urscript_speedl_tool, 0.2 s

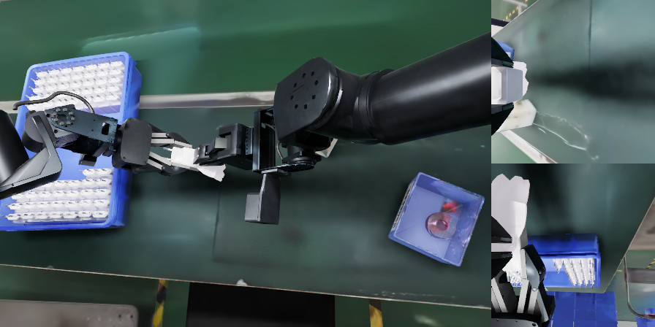R -185 528 178, -87 49 5, -49 -87 2, 9. L -232 541 185, 66 75 -4, 5 1 100, 36. Camera 715, -19 94 29, 98 19 0

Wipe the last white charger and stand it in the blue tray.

speedl(in_tool([-0.007, -0.002, 0.014, 0.00, 0.00, 0.00]), a=5) # right
rq_move(255) # right
speedl(in_tool([0.003, 0.000, -0.001, 0.00, 0.00, 0.00]), a=5) # left
rq_move(255) # left
